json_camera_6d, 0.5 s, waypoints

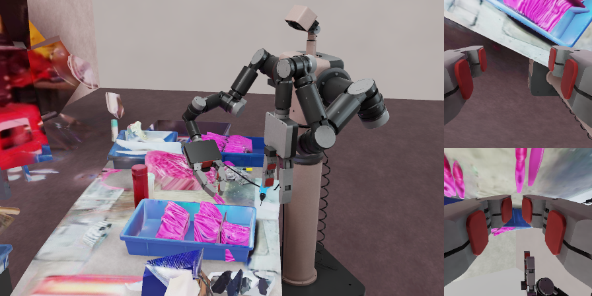R -16 184 1904, 33 77 -55, 93 -15 34, 23. L 179 148 1557, -2 93 37, -33 -35 88, 106. Camera 874, 0 -94 -34
{"right": {"position": [-0.016, 0.184, 1.904], "rotation": [-0.180, 0.619, 0.764, 0.926, -0.155, 0.344], "gripper": 0.023}, "left": {"position": [0.179, 0.148, 1.557], "rotation": [-0.945, 0.098, -0.312, -0.326, -0.354, 0.877], "gripper": 0.106}}

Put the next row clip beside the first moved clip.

{"right": {"position": [-0.098, 0.195, 1.876], "rotation": [0.084, 0.607, 0.790, 0.993, 0.015, -0.117], "gripper": 0.037}, "left": {"position": [0.179, 0.148, 1.557], "rotation": [-0.945, 0.099, -0.313, -0.327, -0.354, 0.876], "gripper": 0.106}}
